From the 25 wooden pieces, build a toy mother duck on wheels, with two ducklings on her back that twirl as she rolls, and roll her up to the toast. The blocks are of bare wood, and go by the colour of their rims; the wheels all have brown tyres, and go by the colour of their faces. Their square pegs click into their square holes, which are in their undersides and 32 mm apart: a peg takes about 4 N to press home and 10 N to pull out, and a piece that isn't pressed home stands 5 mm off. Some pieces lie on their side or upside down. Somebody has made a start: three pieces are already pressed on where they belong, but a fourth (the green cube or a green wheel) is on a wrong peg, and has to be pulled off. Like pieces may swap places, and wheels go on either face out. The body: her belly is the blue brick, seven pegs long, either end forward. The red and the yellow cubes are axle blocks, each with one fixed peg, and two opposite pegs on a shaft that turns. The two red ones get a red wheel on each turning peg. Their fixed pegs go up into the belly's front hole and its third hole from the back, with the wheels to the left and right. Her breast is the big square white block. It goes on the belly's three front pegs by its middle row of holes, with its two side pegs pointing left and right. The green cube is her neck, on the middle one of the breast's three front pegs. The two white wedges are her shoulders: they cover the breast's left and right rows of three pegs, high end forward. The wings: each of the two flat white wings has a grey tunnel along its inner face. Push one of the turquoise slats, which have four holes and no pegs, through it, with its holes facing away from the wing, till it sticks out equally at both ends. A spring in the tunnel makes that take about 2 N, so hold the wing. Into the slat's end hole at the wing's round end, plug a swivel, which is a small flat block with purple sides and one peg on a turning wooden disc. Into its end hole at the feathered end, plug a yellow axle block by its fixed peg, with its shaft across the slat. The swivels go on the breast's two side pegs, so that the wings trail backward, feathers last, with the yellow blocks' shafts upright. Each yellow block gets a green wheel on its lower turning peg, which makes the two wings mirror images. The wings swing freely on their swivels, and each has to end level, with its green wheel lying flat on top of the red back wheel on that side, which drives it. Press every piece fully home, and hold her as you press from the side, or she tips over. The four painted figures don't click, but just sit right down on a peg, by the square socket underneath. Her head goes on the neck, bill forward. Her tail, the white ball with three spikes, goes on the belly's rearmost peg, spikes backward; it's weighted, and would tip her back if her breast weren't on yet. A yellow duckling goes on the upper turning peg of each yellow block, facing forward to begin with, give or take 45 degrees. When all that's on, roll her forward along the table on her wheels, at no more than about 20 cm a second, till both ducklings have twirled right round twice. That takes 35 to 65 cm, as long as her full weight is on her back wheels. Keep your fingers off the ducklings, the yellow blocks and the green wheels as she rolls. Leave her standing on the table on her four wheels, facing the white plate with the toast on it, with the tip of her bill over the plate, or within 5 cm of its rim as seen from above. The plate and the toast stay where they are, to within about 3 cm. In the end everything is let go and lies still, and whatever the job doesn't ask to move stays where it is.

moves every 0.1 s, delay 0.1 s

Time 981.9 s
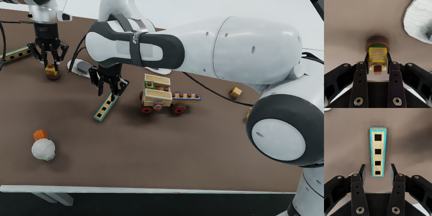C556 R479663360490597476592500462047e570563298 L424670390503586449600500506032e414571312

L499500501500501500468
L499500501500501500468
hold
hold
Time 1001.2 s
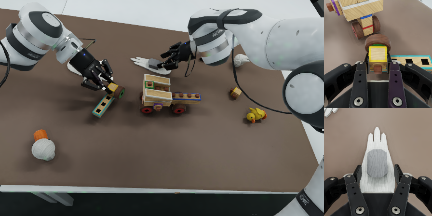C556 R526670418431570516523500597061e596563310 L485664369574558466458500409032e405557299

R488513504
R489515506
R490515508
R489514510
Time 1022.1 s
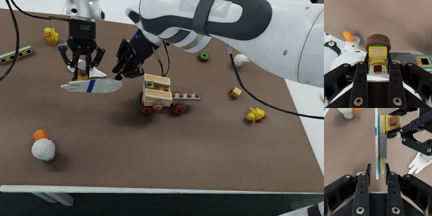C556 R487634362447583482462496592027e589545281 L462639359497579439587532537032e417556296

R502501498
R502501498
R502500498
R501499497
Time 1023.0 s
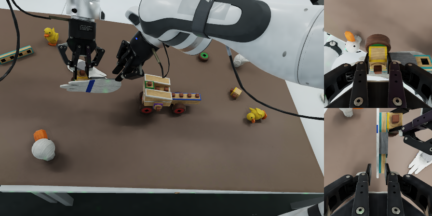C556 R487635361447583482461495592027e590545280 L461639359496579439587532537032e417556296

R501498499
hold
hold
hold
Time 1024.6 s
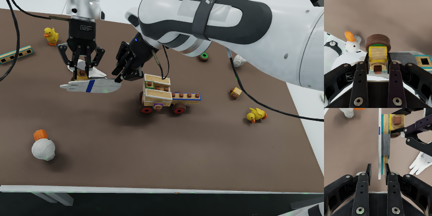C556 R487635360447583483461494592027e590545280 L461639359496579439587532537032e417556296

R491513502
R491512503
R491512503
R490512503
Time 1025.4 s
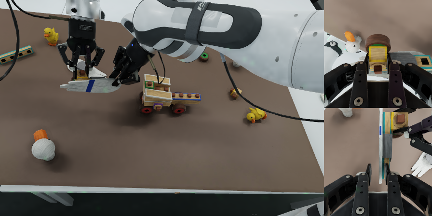C556 R485639359447583483461494592027e588545281 L461639359496579439587532537032e417556296

R493506503
R494505503
R494505503
R494505503
R494504503
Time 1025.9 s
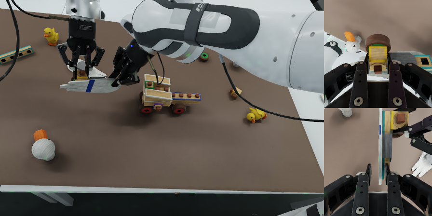C556 R484640359447583483461494592027e588546281 L461639359496579439587532537032e417556296

R495503503499500501473
R496500504499500501473
R497499504499500501474
R499499503499499500490
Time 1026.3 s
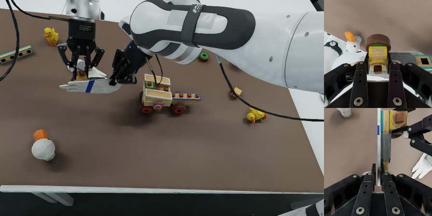C556 R483641360447583483461494592006e587546282 L461639359496579439587532537032e417556296

R500499502499500500495 L502499500
R501499501499500500495 L503499499
R501499501499500500495 L503499499
L503499499
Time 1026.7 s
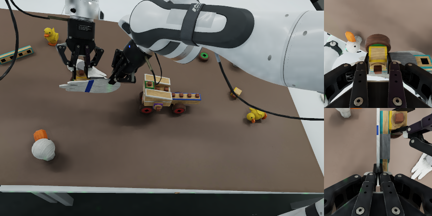C556 R483641360447583482461495592005e587547283 L461639359496579439587532537032e417556296

L503500499
L502500499
L502500499
L502501499
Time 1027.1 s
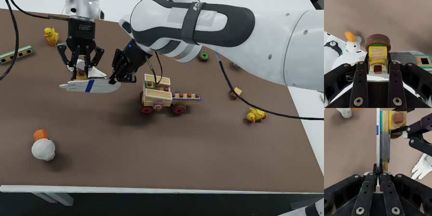C556 R483641360447583481461496592005e587547283 L461639359496580439587532537032e417556296

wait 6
L501500499
hold
L500500499500500500522
L500500499500500500522
L500500499500500500522
L500500500500499500517
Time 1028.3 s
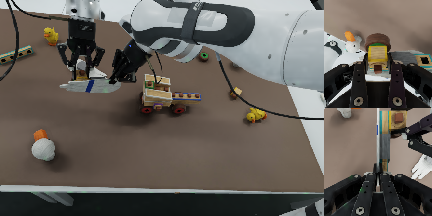C556 R483641360447583481461496592005e587547283 L462639358496580440588532536050e417556295

L497500501
R500497499 L496501502
R500497499 L497501502
R500497499 L497502502
R500498498 L498501501
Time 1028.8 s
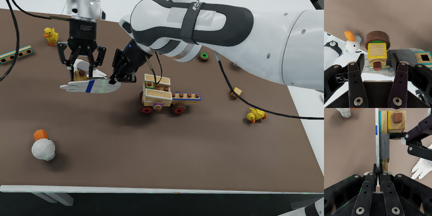C556 R483641361447582481461496592005e587547284 L462639358496580440587532536054e417556295

R501499498 L499501501
R501499497
R501499497
R501500497
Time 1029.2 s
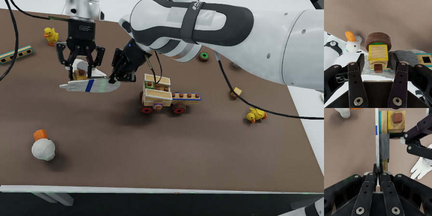C556 R483641361446582482461495592005e587547284 L461639358496579439587532537054e417556295

R501500497
R502500497
R502500498
R502500498
R502500498
R502500498
R502500498
R502500498
R503500498
R502500499
hold
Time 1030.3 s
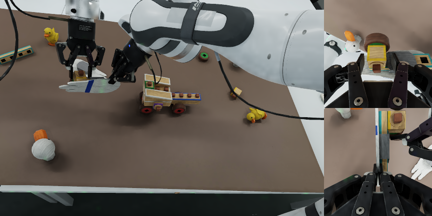C556 R483641360447583481461495592005e587547283 L461639358497579439587532538054e417556295

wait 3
L500496503
L500493506
L500482511
L500473516
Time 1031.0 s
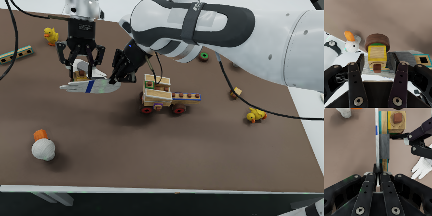C556 R483641360447583482461495592005e587547283 L461638360497580440587531538054e417556295

L491461521
L484455526
L478459528498499500487
L475465529499497499487
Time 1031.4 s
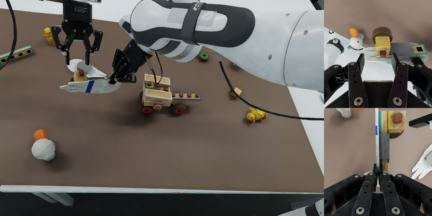C556 R483641360447583482461495592005e587547283 L458624364499581441587530540054e416557297

R502498503499503498495 L495481522500490496473
R505496505497506497495 L515494514501484493484
R511492511493514493495 L519501506500487495486
R516487516491519490495 L513505502499493498500
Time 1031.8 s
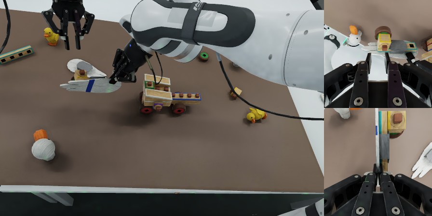C556 R484640361447583483467499594005e588546283 L459619370511582443583524551026e414558299

R520483519488524487495 L505504499
R521480520486526486495 L502504498
R520482519485528485495 L501504499
R519486518485529485495 L501504499
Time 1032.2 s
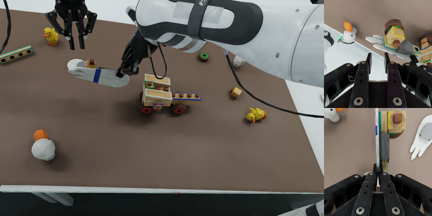C556 R490636367454588486496514599005e588546282 L460619370513581443582524552026e414558299

R515492516486530486495 L501504499
R513497514487530486495 L501503500
R511500513488530486495 L501502500
R510502513488530485495 L502501501501499500500
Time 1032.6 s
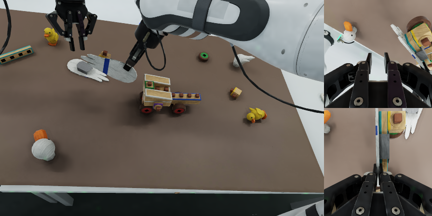C556 R496633370462592488531525592005e588546283 L460619370512581442582525552026e414558299

R509503514489531486495 L502501501
R508504516490531486495
R507506518491531486495 L501500499
R507506518491532486495
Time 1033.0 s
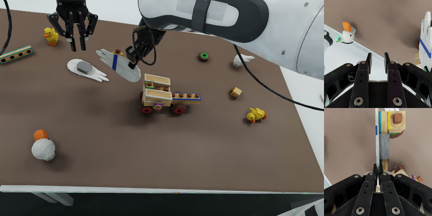C556 R500632372470595490563527572005e587546283 L461620370513581443581524553026e414558299

R507506519492532486495 L502499499500499499500
R507506519493532486495 L502499499
R507506519494532486495 L502500499500498499500
R507506519494533487495 L502500498
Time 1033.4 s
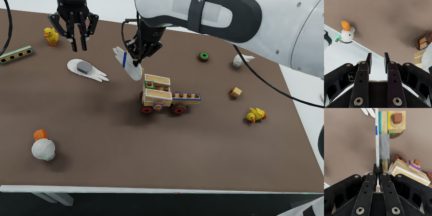C556 R503632375479598492587522543005e586548285 L462620370514581443581524554026e414558299

R507506519495533487495 L503500498501498499500
R508506519496533487495 L503499498
R508506519497533487495 L503499497501498499495
R508506519498533486495 L503499496501498499495
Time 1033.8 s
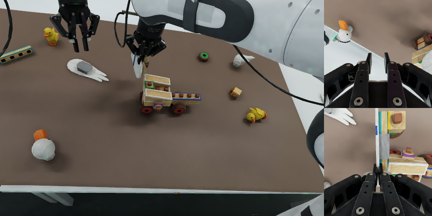C556 R506632378488599493599513508005e584549286 L463621370516581444580523555026e414558298

R508506519499533487495 L504499496501497499493
R508506519500534487495 L504499496501497499500
R509506519501534487495 L504499496501497499500
R509506519502534487495 L505499496501497499500
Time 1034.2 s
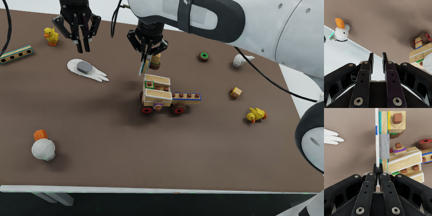C556 R509632381497600495596502471005e581551288 L465621370519581445579521558020e414557297

R509507519502533487495 L506499496501496499500
R509507520503533487495 L506500496501496499500
R510513521504534487495 L507500496501496498494
R511518522505534487495 L507500495501496498494
